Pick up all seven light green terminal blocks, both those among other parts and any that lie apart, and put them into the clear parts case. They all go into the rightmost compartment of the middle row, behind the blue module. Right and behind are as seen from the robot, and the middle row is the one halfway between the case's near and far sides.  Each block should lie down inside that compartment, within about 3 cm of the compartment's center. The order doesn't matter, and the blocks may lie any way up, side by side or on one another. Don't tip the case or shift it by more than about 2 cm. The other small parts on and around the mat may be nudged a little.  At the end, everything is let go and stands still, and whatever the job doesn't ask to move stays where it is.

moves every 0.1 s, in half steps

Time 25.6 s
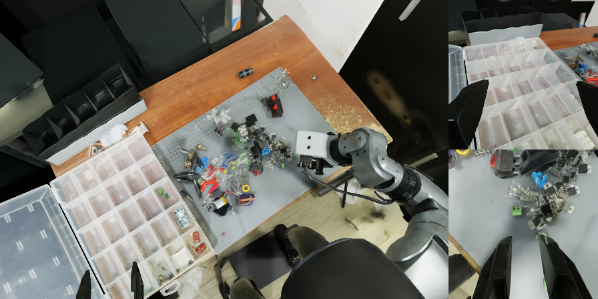C573 R543676297451587508516500599023e593646266 L446650239485525596598494517082e489662191

R591506536499518502500
R578512529500514500500
R557514520500510500500e530484477
R544514515500508500500e524484485
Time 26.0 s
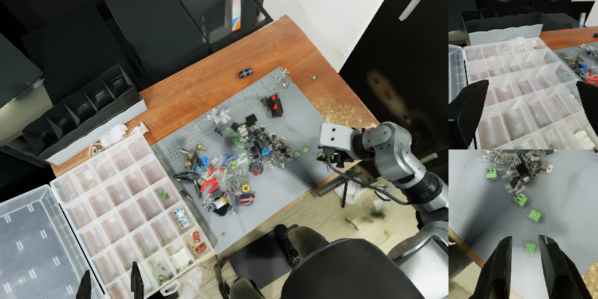C573 R554679301451587511523501597023e599644261 L446650239485525596598494517082e489662191

R526508509
R516504505
R515500504
R515500504
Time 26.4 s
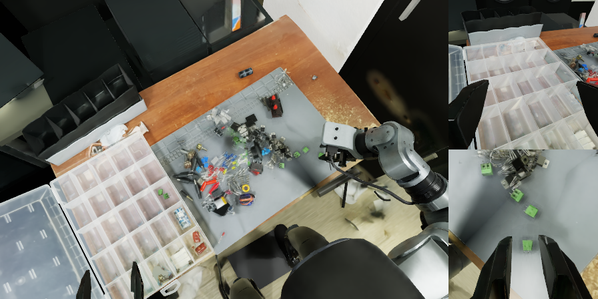C573 R555679302450586511523501597023e600644260 L446650239485525596598494517082e489662191

R516502502
R514502501
R510500500
R506500502
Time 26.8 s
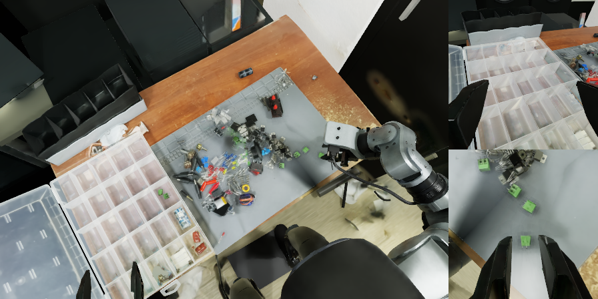C573 R557679302451586511525501597023e601643260 L446650239485525596598494517082e489662191

R504500501
hold
hold
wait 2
R500510500
